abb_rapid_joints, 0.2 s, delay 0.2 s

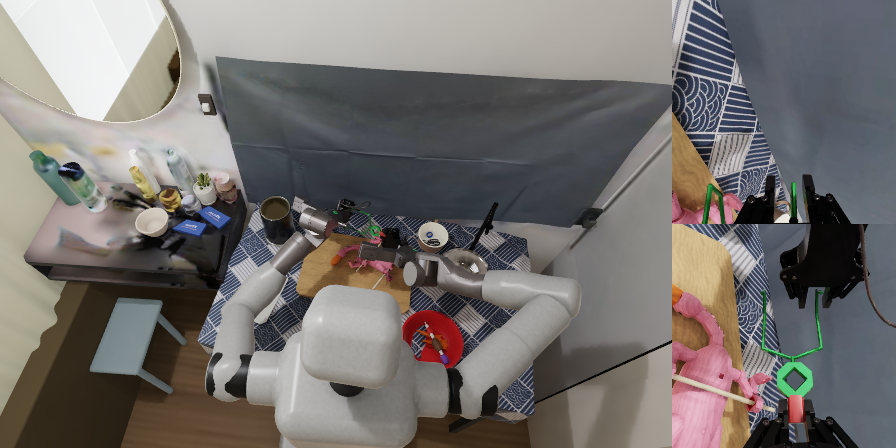R joints 97 49 -125 -114 41 31 -20, 524 -98 157, 78 35 -51, 60 -21 77, 14. L joints -45 13 42 -84 -127 -17 59, 617 13 155, 70 -36 -62, 59 -19 78, 25. Camera -181 10 1243, 56 4 -83, 7 -100 0
T_ROB_R: MoveAbsJ [97.5,49.0,-124.6,-114.4,41.5,31.1,-20.4], vmax, fine, tool0;
T_ROB_R: g_MoveTo 13.6;
T_ROB_L: MoveAbsJ [-45.3,13.3,41.7,-83.7,-127.3,-16.6,58.8], vmax, fine, tool0;
T_ROB_L: g_MoveTo 24.8;

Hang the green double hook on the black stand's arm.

T_ROB_R: MoveAbsJ [97.8,49.1,-124.9,-114.5,41.2,31.2,-20.0], vmax, fine, tool0;
T_ROB_R: g_MoveTo 0.0;
T_ROB_L: MoveAbsJ [-43.8,17.9,40.1,-94.2,-127.5,-19.8,65.0], vmax, fine, tool0;
T_ROB_L: g_MoveTo 25.6;
